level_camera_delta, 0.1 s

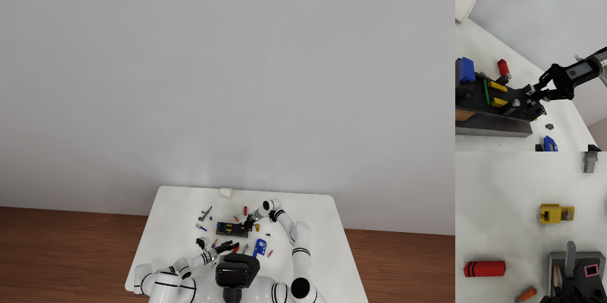R 128 1257 450, -34 94 3, -11 -1 -99, 14. L 36 1224 317, 81 41 42, 56 -74 -36, 62. Camera 1338, 0 75 66, 100 0 0

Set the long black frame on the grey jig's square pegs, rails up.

R501500501500500500515 L500500500500500500500
